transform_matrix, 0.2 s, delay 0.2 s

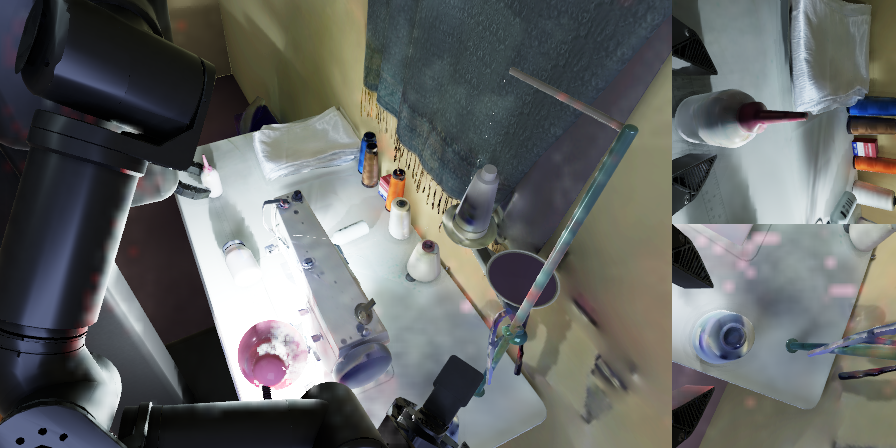R 270 -482 139, 47 22 -85, 42 -91 0, 84. L 86 344 27, 82 -22 -53, -27 -96 -1, 71. Camera 25 -638 910, 27 60 -75, 91 -41 0
right matrix: 0.774 0.422 0.473 0.270 0.360 -0.907 0.221 -0.482 0.522 -0.001 -0.853 0.139; gripper: 0.084
left matrix: 0.512 -0.267 0.817 0.086 -0.150 -0.964 -0.221 0.344 0.846 -0.009 -0.533 0.027; gripper: 0.071

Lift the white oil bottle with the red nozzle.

right matrix: 0.774 0.423 0.471 0.265 0.360 -0.906 0.223 -0.484 0.521 -0.003 -0.853 0.147
left matrix: 0.512 -0.269 0.816 0.090 -0.148 -0.963 -0.225 0.339 0.846 -0.005 -0.533 0.022; gripper: 0.070
